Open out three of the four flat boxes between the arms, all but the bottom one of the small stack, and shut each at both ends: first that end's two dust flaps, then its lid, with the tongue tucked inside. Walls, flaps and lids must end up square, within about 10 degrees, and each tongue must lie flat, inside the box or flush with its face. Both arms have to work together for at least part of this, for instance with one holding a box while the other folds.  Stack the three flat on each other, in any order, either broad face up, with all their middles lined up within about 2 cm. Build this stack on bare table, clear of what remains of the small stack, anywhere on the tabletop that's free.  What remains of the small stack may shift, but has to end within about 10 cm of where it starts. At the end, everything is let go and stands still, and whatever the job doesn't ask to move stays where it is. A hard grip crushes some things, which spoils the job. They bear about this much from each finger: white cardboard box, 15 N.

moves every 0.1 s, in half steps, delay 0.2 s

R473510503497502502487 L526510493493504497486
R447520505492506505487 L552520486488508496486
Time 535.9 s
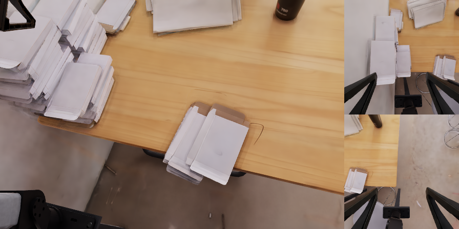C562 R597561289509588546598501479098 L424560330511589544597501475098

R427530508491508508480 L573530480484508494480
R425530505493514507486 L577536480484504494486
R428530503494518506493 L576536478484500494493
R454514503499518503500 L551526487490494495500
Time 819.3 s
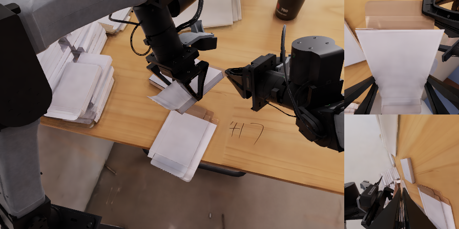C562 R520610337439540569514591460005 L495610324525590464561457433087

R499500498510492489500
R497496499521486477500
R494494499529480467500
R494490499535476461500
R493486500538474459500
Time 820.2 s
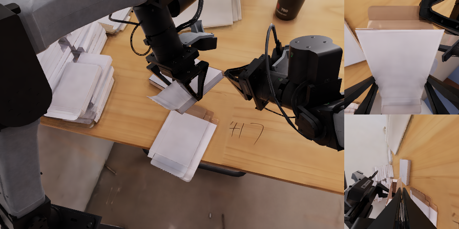C562 R520610337439541568539590481005 L495610324525590464561457433087

R491478501544472458500
R493476500544472458500
R493476500544472458500
R493474500544472458500
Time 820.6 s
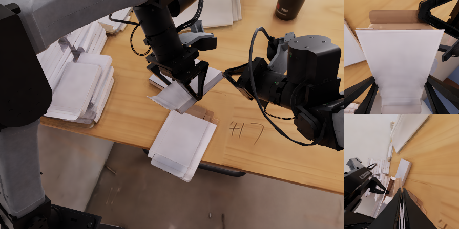C562 R520610337438541567557582502005 L495610324525590464561457433087

R493474500544472458500
R493476497535480469500
R495478496525486479500
R495480496515492490500
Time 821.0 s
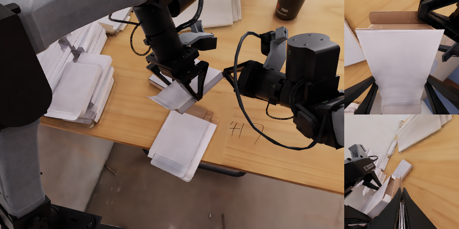C562 R519609337438541567570568523005 L494610324525590464561457433087

R498480497510494494500
R498480497510496496500
R498480497510496496500
R498480497506496498500
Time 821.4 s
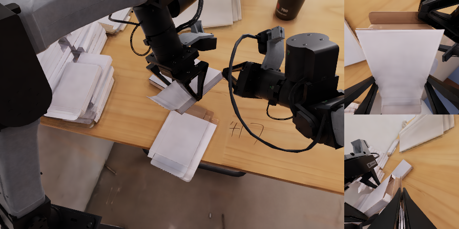C562 R519609337438541567573562530005 L494611324524590464561457433087

R497482495
R498486497
R499492498
hold
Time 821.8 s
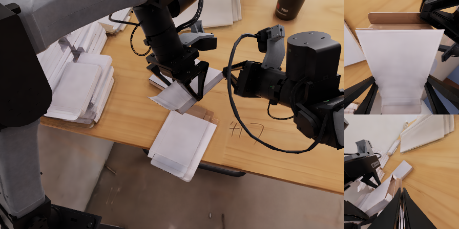C562 R519607337438540567573560532005 L495610323525590464561456434087

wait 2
R503502501
R506504501
R508506502
R508510502
R506510501
R504510500
R504510500
R504510500
R504510500
R504510500
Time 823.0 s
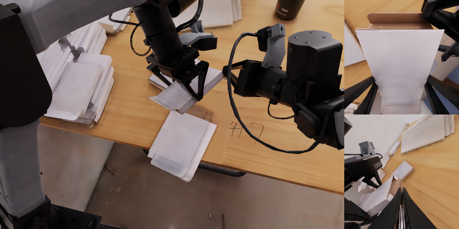C562 R519607337438540567573560532005 L495610323525590464561456434087

R503512498
R503514498
R503516498
R503516498
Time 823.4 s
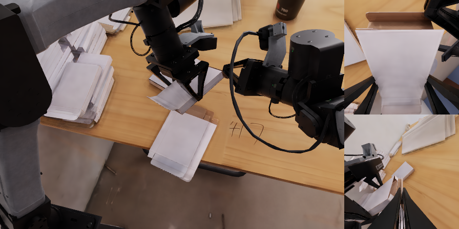C562 R519606337437538567572560534005 L495610324525590464561457434087

R503516498
R503516498
R502514499
R503510501
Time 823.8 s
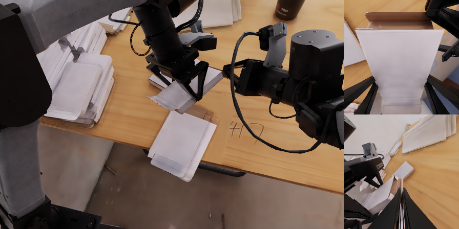C562 R519606337436539567572561534005 L494610324525590464561457433087

R503506501
R503502501
R502502503
hold
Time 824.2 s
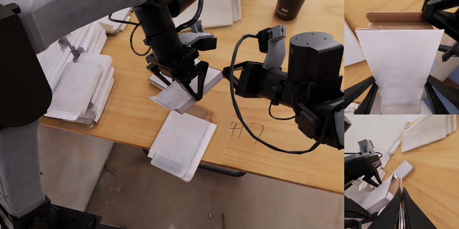C562 R519608337436539566572561533005 L494610324525590464561457433087

hold
hold
hold
hold
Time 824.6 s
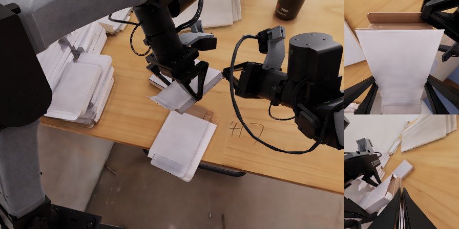C562 R519608337436540566572561533005 L494610324525590464561457433087

hold
R502498503
R504500502
R505500504
R508502505
R506502506
R505502504
R505502504
R505502504
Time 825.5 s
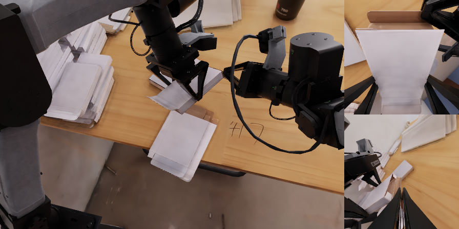C562 R519608337436539566572561533005 L494610324525590464561457433087

R505502504
R504502502
R504502502
R504502502
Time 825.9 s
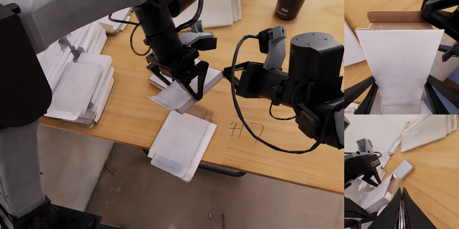C562 R519608337436539566572561534005 L494610324525590464561457433087

R504502502
R504502502
R504500502
hold
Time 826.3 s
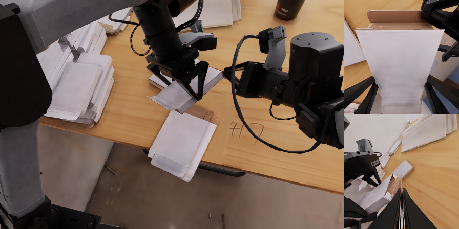C562 R519608337436539566572561534005 L494610324525590464561457433087

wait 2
R507496496
R511492488
R519488481502502499507
R525484472502502499507
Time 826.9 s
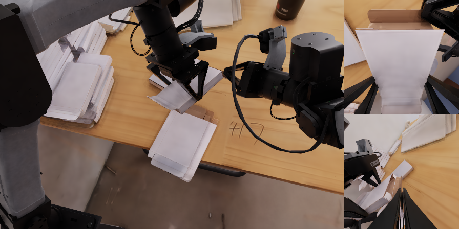C562 R520608337436539566572561534005 L495610324525590464561457433087

R523480469502500499536
R507464467504496502533
R495460473529478479515
R489466476551462453500
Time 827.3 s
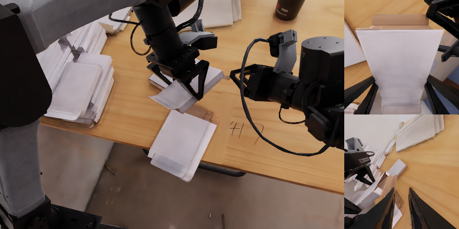C562 R525610336440542568575560529037 L495610324525590464561457433087

R483472477567450434500
R483474477577444423500
R483474477581440418500
R483474477582440417500
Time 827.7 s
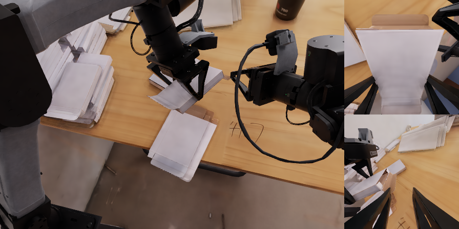C562 R526608335440542568580534550044 L495610324525590464561457433087

R481478474562454442500
R478484469540468465500
R475488464522480486500
R472488463514486496500
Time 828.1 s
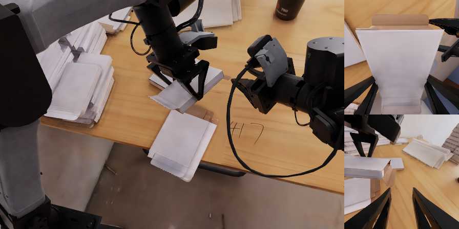C562 R526610334440544567567483572044 L495610324525590464561457433087

R467488478510490501500
R457488492507490503500
R452490499505492504500
R454496506502492503500
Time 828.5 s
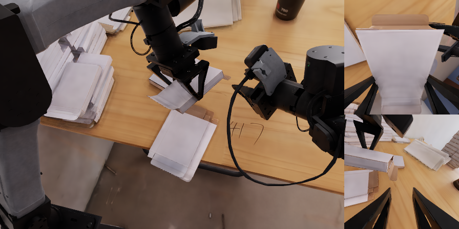C562 R526610333440542568565477572044 L495610324525590464561457433087

R456490509503492505500
R458480512506492506500
R463476509505494508500
R471474507502494511500
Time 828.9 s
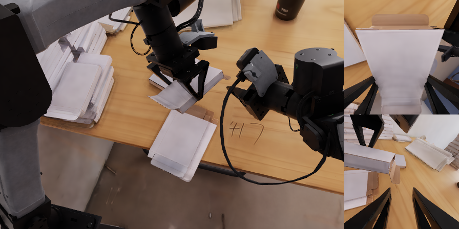C562 R523614334441544567565477573044 L495610324525590464561457433087

R476474503499496513500
R479474504498496515500
R481476503491498520500
R481478503489500524500
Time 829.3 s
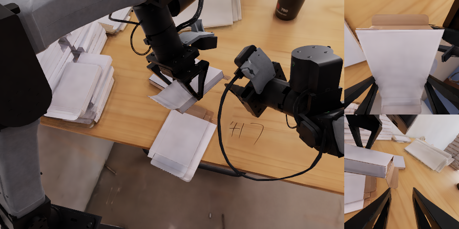C562 R523614336441543568566477572044 L495610324525590465561457433087

R482474505487502527500
R481476503483502530500
R478472502485502529500
R476472499485502529500
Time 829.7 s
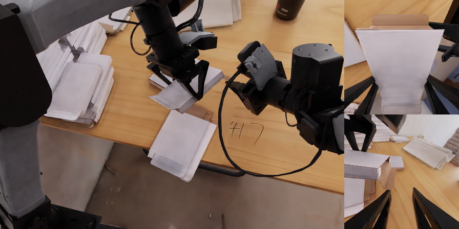C562 R524614337441543568570485570044 L495610324525590465561457433087

R476474496489498524500
R476476496493496519500
R475476494497494514500
R475476494498492511500
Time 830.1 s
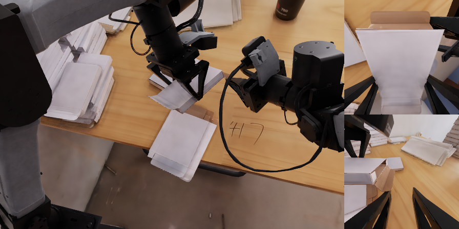C562 R524613338441543568574495567044 L495610324525590465561457433087

R475476494499492510500
R473474495499492510500
R476476496501492509500
R482478497503494508500
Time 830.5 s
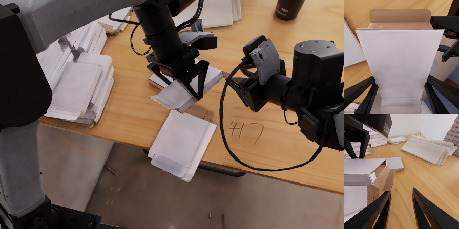C562 R524613338440543568574498567044 L495610324525590465561457433087

R490486495500496504500
R493490497
R494490499
R497490499
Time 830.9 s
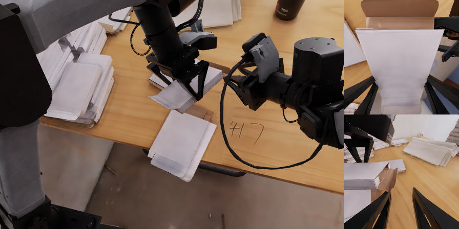C562 R522612338437541566573500569044 L495610324525590465561457433087

R497492499
R497492499
R500492500
R500492500
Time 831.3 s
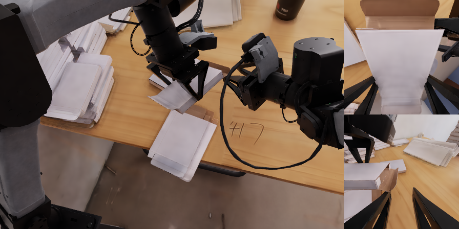C562 R522612338437541566572501569044 L495610324525590465561457433087

R501494502
hold
hold
hold
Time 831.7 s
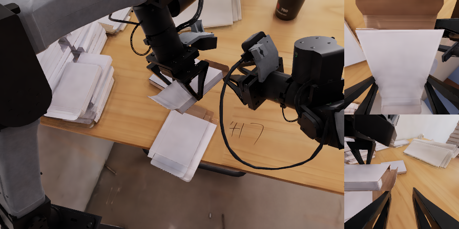C562 R522610338437540566572500569044 L495610324525590465561457433087

hold
R509502506
R517504513
R523500521506498494500
R523496526511492488500
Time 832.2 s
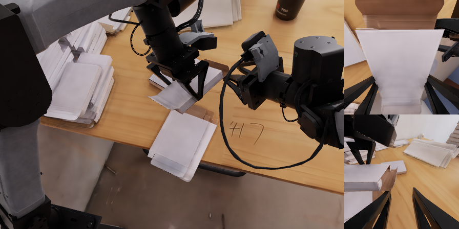C562 R522610338437541566572500569044 L495610324525590465561457433087

R521490529519486478500
R516490525524482471500
R506486520530478465500
R502482515531476464500
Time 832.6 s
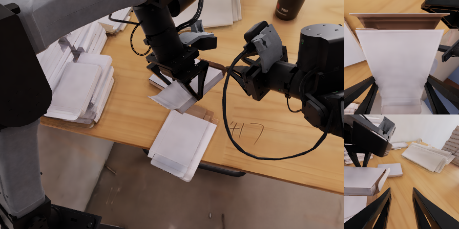C562 R523606342437540567570491571044 L495610324525590465561457433087

R499486510526482470500
R496488505521486477500
R496494498513492487500
R496496493506496491500
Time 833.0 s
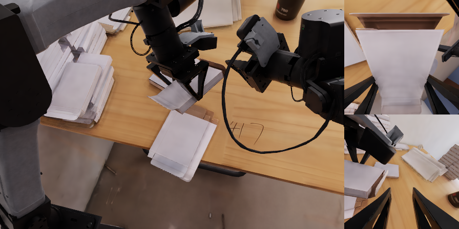C562 R523603344437541566560472575044 L495610324525590465561457433087

R496498493504498495500
R493502493
R496506493
R498508494
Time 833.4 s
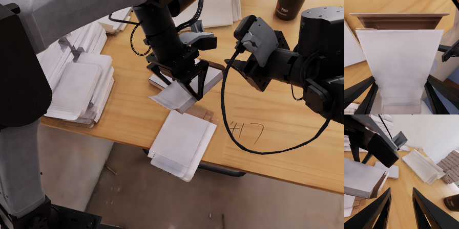C562 R522601344436540566557467575044 L495610324525590465561457433087

R501508494
R504510495
R504510495
R504512495
